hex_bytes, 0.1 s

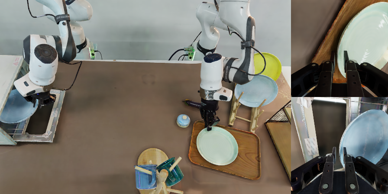R -437 798 516, -39 92 0, -92 -39 -2, 19. L 344 863 462, 14 89 -43, 27 -45 -85, 18. Camera 890, 4 81 59, 100 -6 0

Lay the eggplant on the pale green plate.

8077C47A37BC801809B468067FF7887FD7F87FEB37
